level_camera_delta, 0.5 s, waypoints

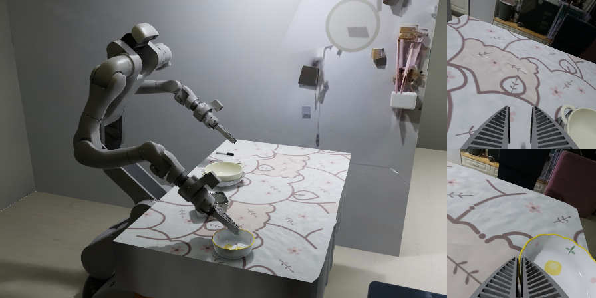R 40 798 1381, 74 63 -24, -11 -24 -96, 5. L 46 716 2087, 73 59 -35, -19 -32 -93, 33. Camera 842, 0 34 94, 100 0 0

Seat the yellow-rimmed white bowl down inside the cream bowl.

R494464540501492500495 L500500500500500500501
